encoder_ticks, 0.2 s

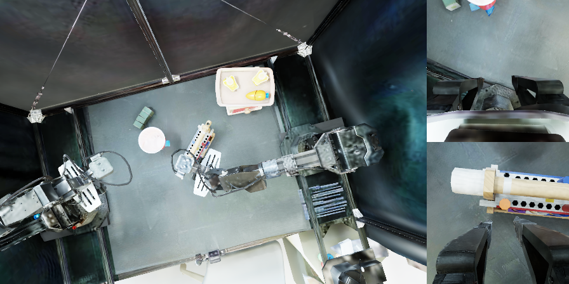R joints 1 3 15 -20 49 49, 40 -24 162, 25 40 -88, 81 -59 -3, 20. L joints 19 -32 27 1 89 -5, 74 279 253, 4 -9 -99, -92 -39 0, 39. Camera 41 -83 1002, 9 -3 -100, -25 -97 0
2061,2080,2220,1818,2607,2604,20,2261,1680,2350,2061,3063,1996,39

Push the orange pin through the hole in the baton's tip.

2051,2115,2220,1810,2584,2610,21,2261,1680,2350,2061,3063,1996,40
